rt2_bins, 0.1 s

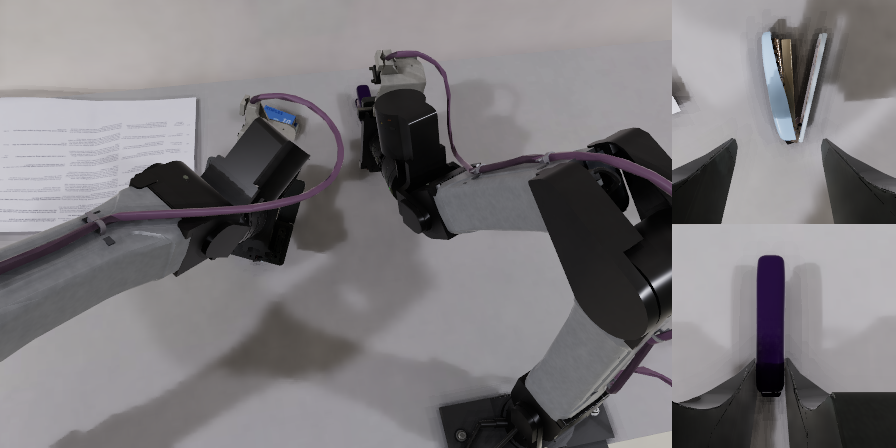R 430 -198 26, 88 0 -48, -1 -100 -2, 18. L 281 -2 57, 45 -20 -87, -42 -91 -1, 62. Camera 7 -7 715, 38 -15 -91, -18 -98 8

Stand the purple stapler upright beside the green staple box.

0 128 128 128 128 128 128 255 128 128 128 128 128 128 72
